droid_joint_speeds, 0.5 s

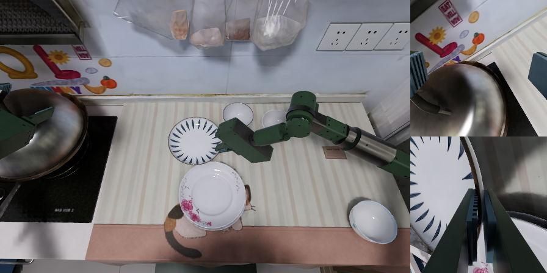R joints -12 66 19 -98 79 69 92, 490 -49 90, 22 56 -80, -29 -75 -60, 5. L joints -13 56 -47 -124 -73 123 -39, 456 365 372, 79 -3 -61, -34 -85 -41, 86. Camera 183 -15 718, 49 2 -87, 2 -100 -1

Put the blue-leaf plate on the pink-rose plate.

[-0.08, -0.35, 0.04, -0.52, 0.38, 0.07, -0.45, 1.00, 0.00, 0.00, 0.00, 0.00, 0.00, 0.00, 0.00, 0.00]
